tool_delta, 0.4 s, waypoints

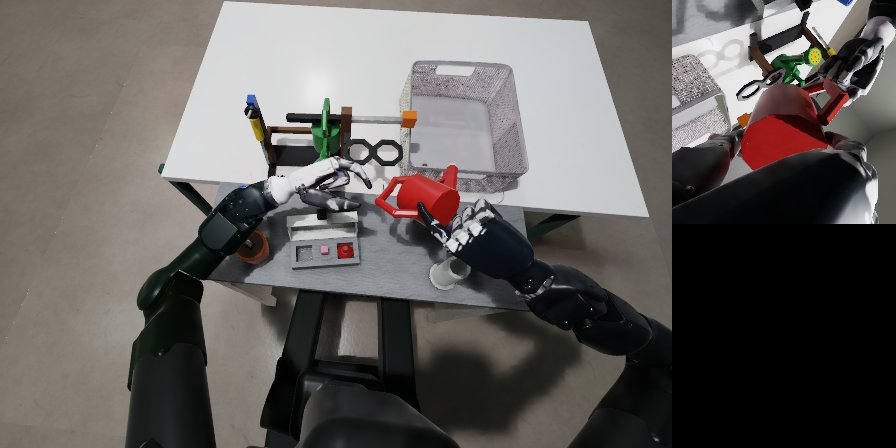R 159 430 193, -46 41 79, -79 -59 -16, 69, tips -15 66 176, -16 149 183, -23 96 122, -42 99 120, -60 102 115. L 43 445 224, 83 -1 -55, 49 -45 75, 27, tips -4 98 168, -6 145 179, 4 105 117, 24 109 118, 42 111 116. Camera 717, -1 93 36, 100 1 0

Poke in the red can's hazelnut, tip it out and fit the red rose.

R500500500500500500455i500500500 L510498445479501483514t500498501i500502500
